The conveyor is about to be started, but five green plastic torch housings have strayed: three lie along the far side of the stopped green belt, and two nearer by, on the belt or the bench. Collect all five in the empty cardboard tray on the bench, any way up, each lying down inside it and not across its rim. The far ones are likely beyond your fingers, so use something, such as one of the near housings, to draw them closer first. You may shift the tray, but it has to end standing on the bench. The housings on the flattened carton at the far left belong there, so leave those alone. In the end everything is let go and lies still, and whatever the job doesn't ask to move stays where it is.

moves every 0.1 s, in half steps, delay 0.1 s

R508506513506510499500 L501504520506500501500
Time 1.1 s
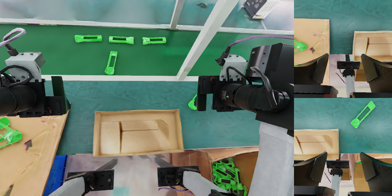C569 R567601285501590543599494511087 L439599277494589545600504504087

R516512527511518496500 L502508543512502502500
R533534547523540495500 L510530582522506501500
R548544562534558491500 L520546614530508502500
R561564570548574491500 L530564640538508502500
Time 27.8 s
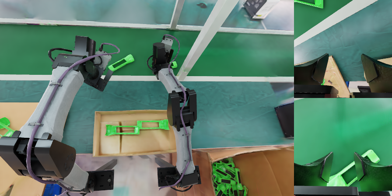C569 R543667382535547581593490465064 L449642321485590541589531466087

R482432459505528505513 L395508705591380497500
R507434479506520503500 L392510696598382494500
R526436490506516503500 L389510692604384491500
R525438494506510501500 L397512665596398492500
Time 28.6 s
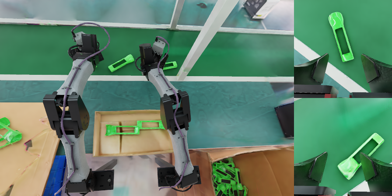C569 R534663376544548576588493454086 L431661365445561557577511563087

R517466496 L458470538531474507500
R513492496 L461470533527480508500
R507516495 L464476527523482507500
R501524494494500497500 L464482525519484507500
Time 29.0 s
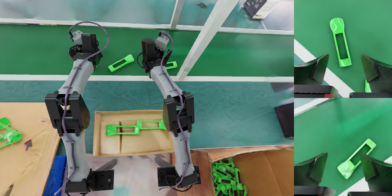C569 R537656376545546577588495452086 L430659367442557558574507567087

R499522496 L467484521517484507500
R497520495 L469486518515486506500
R496516497 L476488513511490506500
R496514499 L487488508508494503500
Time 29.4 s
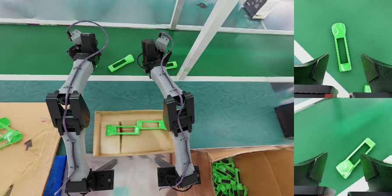C569 R537657375545546576587494452086 L427659369438554558571505571087

R496510501 L495490507
R498508502 L501496504
R498508502
R498508502 L504506499
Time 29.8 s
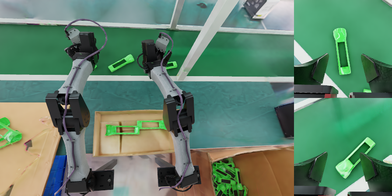C569 R537657375545546576587494452086 L426657371436551558569503573087

R500508502 L505506497
R500508502 L505506497
R500508502 L504504499
R500508502 L504504499
R500508502 L503504496
R500506502 L502504498
R500506502 L504504499
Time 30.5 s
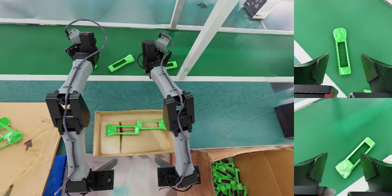C569 R537658375546547576587493452086 L426657371436551558569504573087

L502504498
L502504498
R498496502 L502504498
L504504499
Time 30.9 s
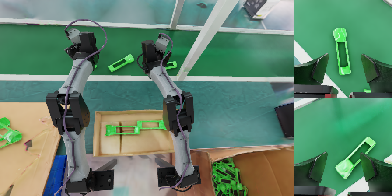C569 R537658375546547576587493452086 L426657371436551558569504573087

L502504498
R516508490498512502500 L492510501502496502500
R531520478493526503500 L481514505507488505500
R547530469490542503500 L468538511511476510500
R554536460485552504500 L457558516516466514500
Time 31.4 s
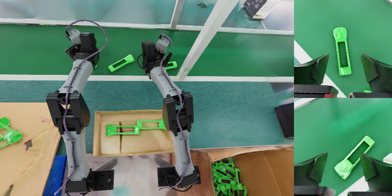C569 R539660374549547573585494447086 L425659371435550557568504573087

R552528465489550504500 L461558518516472513500
R549522467491544505500 L469548518513482510500
R540524476493532503500 L477516517513490506500
R531526484496520501500 L480504513511492506500
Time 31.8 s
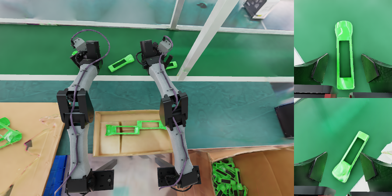C569 R543663373561550561572496431086 L422673373428547551560506580087

R522532485496512499500 L481504505507494505500
R516532486496508499500 L484504502505494505500
R514536488496506499500 L484502500504494503500
R514538490496506499500 L484504500504494503500
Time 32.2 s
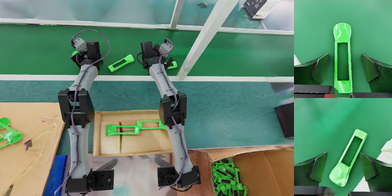C569 R544667372564551558569496428086 L421673374427545552560504580087

R514540490496506499500 L484504500502494502500
R514542490496506499500 L484504500501494504500
R514534488496506499500 L486504498502496502460
R514524490496504497500 L488504496500496502460
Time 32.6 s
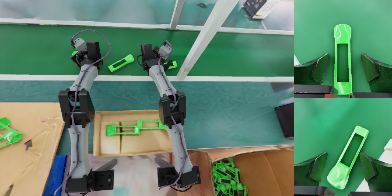C569 R544671372564551557569495427086 L421673374426544551559504581079

R513514492 L494504497500498500460
R513510492 L500504498500500500460
R513506492 L504504501500502500460
R513508492496504497500 L504504501500502500463
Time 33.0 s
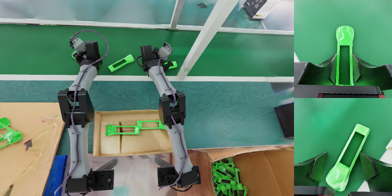C569 R544673372564551557568495427086 L419673374425543550557504582038

R511506492 L504504499500502500463
R509506491 L504504499500502500463
R507506491 L504504499
R501506492 L507504497
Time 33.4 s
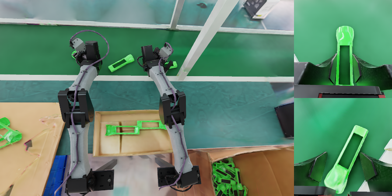C569 R546673372566550556567495426086 L419673374425542551557502582038

R499506494 L507504497
R499506494 L507504497
R497506495496500501460 L507504495
R497504495498500502460 L507504497
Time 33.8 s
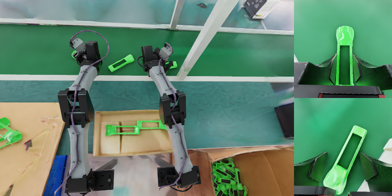C569 R547673371567550555566493425070 L419673374425542551557502582038

R494504499499498504460 L507504497
R492504503499496504460 L507504497
R492504503499496504460 L507504497
R492504503499496504461 L507504497
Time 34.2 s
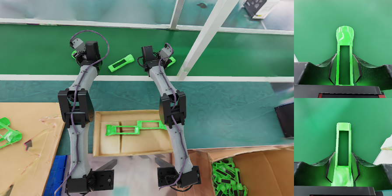C569 R547673371568550554565493425039 L419673374425542551557502582038

R492504503499496504461 L505504495
R492504503499496504461 L503504494
R492502503 L503486496498500500490
R493502503 L502470498500500498490
R493502503 L502422502508502499490
R493502503 L503374508516504500490
R493502503 L530332490500528498490
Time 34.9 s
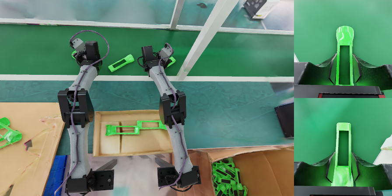C569 R547673371568550554565493425039 L419672374425543551558503582038

R493502503 L554292478488552498490
R493486505501496504490 L585282444472582498490
R491472507505496505490 L607288417464602497490
R488426510511494508490 L622334387460614498490
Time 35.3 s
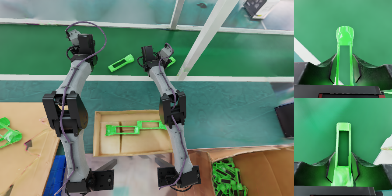C569 R547673371568550554566493425039 L428650363446557562581513558038

R486382514517494509490 L630378372458620498490
R473344492498468512490 L634416360462624496490
R466310469482446512490 L636428356470624496490
R462300430466420509490 L638426348481624491490
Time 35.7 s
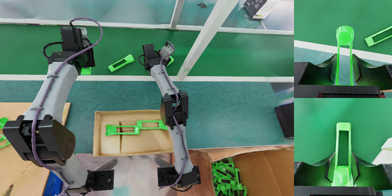C569 R543667368556560557576492435039 L444638340486575564599516503038

R459308405459404506490 L636416348494622489490
R463352377455390502490 L632410346504620484490
R464392363454380499490 L626412343511616481490
R460422349460370500490 L619420336515614480490
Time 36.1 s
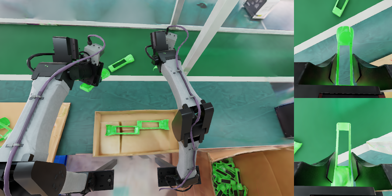C569 R538645354525575561596490474039 L458632317522581555589507455038

R456424344471366502490 L614428331517610478490
R455416336487362508490 L605440325519606479490
R454404333500360512490 L599450321519602479490
R458402332515362518490 L586466315519598483490
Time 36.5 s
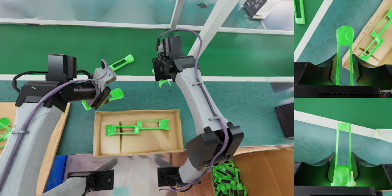C569 R532638325480588543589498546039 L472626288556576534551501414038

R463408329523364522490 L578480311518596485490
R475426343527386522490 L560494329514586488490
R482438362529404520490 L547500347511576492490
R488454401526434514490 L532498392509554491490
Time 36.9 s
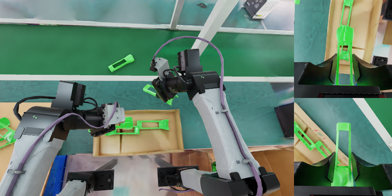C569 R529630303451583528555504584039 L480628265567573511515502401038

R495464435523456507490 L526494423507538493490
R498470469520474503490 L516484458507522491490
R502474486516486500490 L513480478507514491490
R505474497514492500490 L512476488507508491490
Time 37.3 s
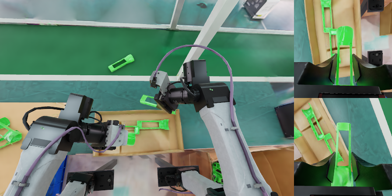C569 R527628294442579521535502594039 L482631255568573499497502400038

R504476499514496500490 L512476490507506491490
R506476499512496500490 L512476490505504491490
R506476499512498498490 L512476490505504491490
R504476501512498500490 L509478491505504493490
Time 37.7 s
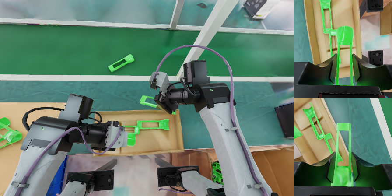C569 R527628293441578520533500594039 L483630254569572499495503400038

R504480503510498499490 L507484495505504495490
R501490504 L504488499
R501496504 L502492502
R501498504 L501492504
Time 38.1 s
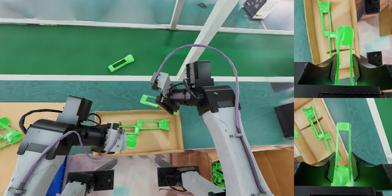C569 R528625293441577523532496595039 L483629253571570498494504400038

R499498504 L501494504
R499498504 L499494504
R499498504 L499496504
L499498504
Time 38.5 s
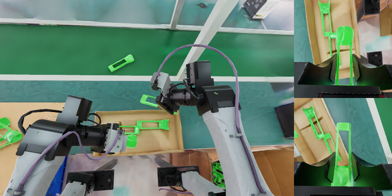C569 R528625293441577523532496595039 L484628253571570499493505400038

hold
hold
hold
hold
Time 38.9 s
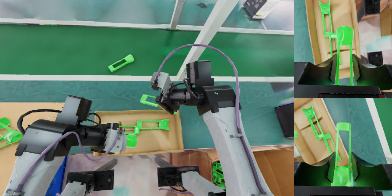C569 R528625293441577524532496595039 L484628253572570499493506400038

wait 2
L498516512501492504490
L499530522505486507490
L499562522506476511490
L497590520506468515490
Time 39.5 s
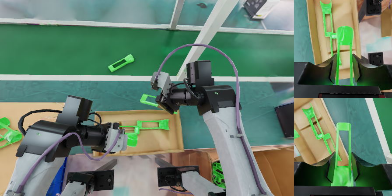C569 R528624293441577524532495595039 L484629254571570501495506400038

L495614521507474519490
L495622532511480520490
L493618533509488520490
L492608527510492518490
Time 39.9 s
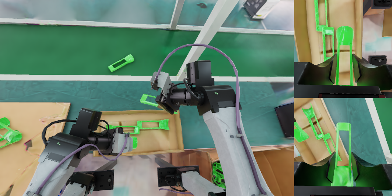C569 R528624293441577524532495595039 L484648250565576504502503400038

L486590528508494511490
L482582526507494509490
L481568519505494507490
L482560515505494507490
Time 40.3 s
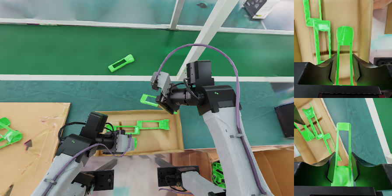C569 R528625293441577524532496595039 L484658250563578503503502400038

L484546516505496507514
L486538516505496507513
L487532516505496507512
L486528512505496507500
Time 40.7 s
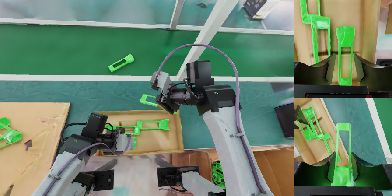C569 R528625293441577524532496595039 L484661251563578504503503400050

L485528506503496508500
L485526506501496508500
L485522504501496508500
L488516502499498506500
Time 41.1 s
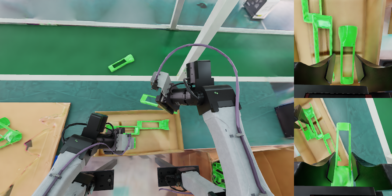C569 R528625293441577524532496595039 L483662252562578506504505400050

L488498488495498505500
L485484478489498506500
L484438473489500508500
L482394469487500508500
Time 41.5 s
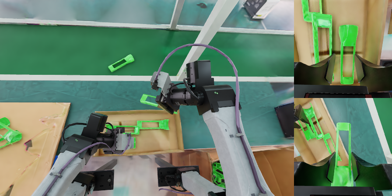C569 R528625293441577524532496595039 L483662252561579506504504400050

L491350495492496503537
L496332516496490497537
R500502484500492500490 L493368564491476493522
R500504470502482500490 L489410601481464489500
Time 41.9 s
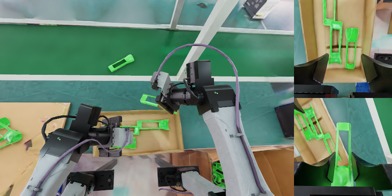C569 R528625293441577524532496595039 L482640258561579511508508401086

R500508431506466503490 L486460635476458482500
R499512397507450507490 L492480652477458476500
R501516357506442511490 L496486663490462470500
R502514337508438515490 L502482680503464466500
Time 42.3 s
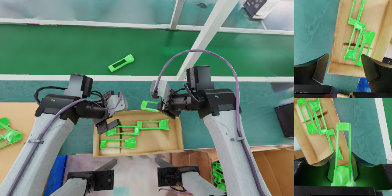C569 R528627286439578516518494598039 L477637279559579515529496404087

R502516347504448515490 L503490686511468465500
R503518367500456512490 L503494688515472466500
R500516405499470510490 L502498690519476466500
R498514431497480510490 L500496694523478467500
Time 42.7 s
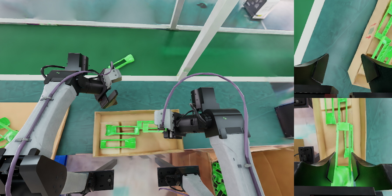C569 R530630265435576502494492599039 L473643310564572528546492412087

R493508452497488510490 L498498694529482468500
R491504464497494510490 L496500693531484468500
R490502472497496508490 L494504689535486469500
R492500475497498508490 L494506689537488471500
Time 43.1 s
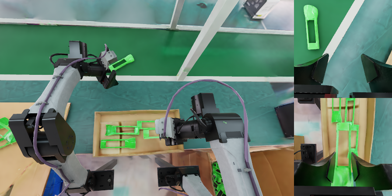C569 R531631263435576500490491599039 L470650335567563540554496416087

R492500475495498507490 L494508667536490475500
R492500475495498507490 L494508649534492477500
R493500479495498507490 L501498605527496482500
R494500485497498506490 L503488577522500485500
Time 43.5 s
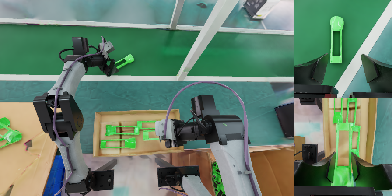C569 R530631261434575499490492599039 L467660358567552553561502421087

R497500492 L509474546516502488500
L512466530514504490500
L513466520512504490500
L512470516510506489500
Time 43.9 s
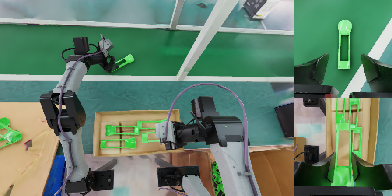C569 R530631259432573498489493599039 L467661364567548556562504422087

L512472516509506491500
L512474514509506491500
L510480512507504493500
L507490505505502495500
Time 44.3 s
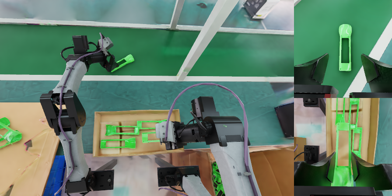C569 R530631259432573498489493599039 L468658366570544556561505421087

L503496505
hold
L500504500
L500506500
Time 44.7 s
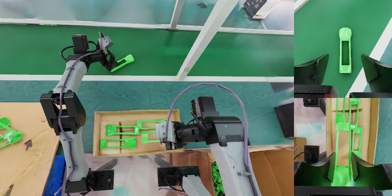C569 R530631259432573498489493599039 L468657366571542557561505421087

L498504500
L498502498
R501518510505502497490 L503510505
R501534520507504495490 L508518511502498502500
R501580533512506490490 L519542519
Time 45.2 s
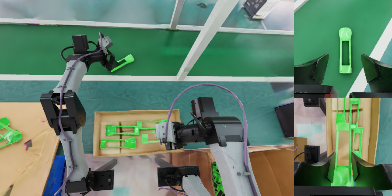C569 R530633258432573497490494599039 L468658367571542557561505421087

R502616543516508484490 L529562522
R503636535515504482490 L527566520
R503634535515502480490 L532562517502500502500
R507606537516500484490 L527542512
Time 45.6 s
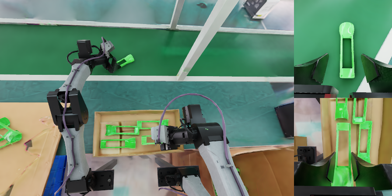C569 R530653257436577497491497600039 L470669368571542556561503421087

R509588536514500488490 L521532509501500504500
R509564532511500492490 L513516508
R508552525507502493490 L511510506
R509536522507502493514 L511504506
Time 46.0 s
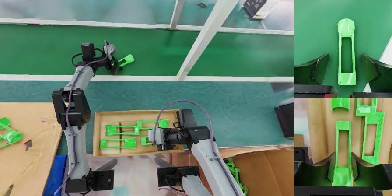C569 R530663257438578497490496599039 L471673369571542556560503420087

R507524521507500493514 L512504504
R507516521507500493513 L512504504
R507512521505500493500 L512504504
R508512517505500493500 L512504504
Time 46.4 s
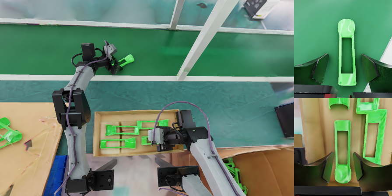C569 R530666258438578498490495599051 L471673369571542556561504420087

R508512515505500493500 L508504501
R506508513505500495500 L502504500
R503506508 L496504499
R501504504 L496504499
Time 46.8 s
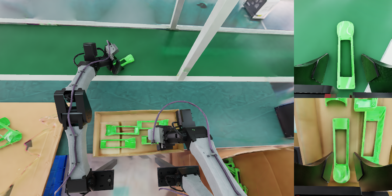C569 R531667259439580499490493599051 L473673370571542556560505420087

R501488492494500497500 L496504499498498502460
R503474480490500499500 L496504499498498502460
R502432474486502498500 L496504499498498500460
R502390472486502500500 L498504498498500500460
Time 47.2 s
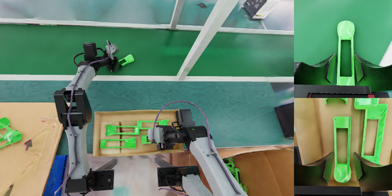C569 R531666258441581497490496599052 L473673370570543557561505421042

R510350485489510494535 L499504496498500500460
R518338487483520489535 L499504496498500500462
R546344503475552476521 L501504496498500500462
R570356520471582465500 L501504496498500500462
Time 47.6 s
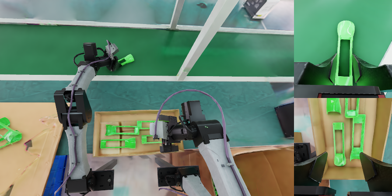C569 R533644263443582503495493600086 L473673370570543557561505421039

R586378533469608465500 L500488498502500500490
R593396540468620467500 L500472500504500501490
R593410540473628476500 L499426504512500500490
R593412544481632481500 L499380510520500501490
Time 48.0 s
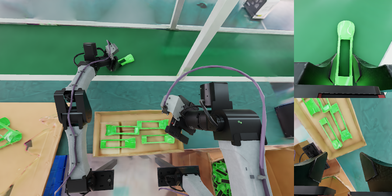C569 R545623273462590521542496591086 L473673370570543557561505421039

R589414541490632488500 L512332488520500499490
R587412543497630493500 L525286465520500499490
R577420538504614499500 L552276421514502498490
R568428532508598501500 L575290390507504497490
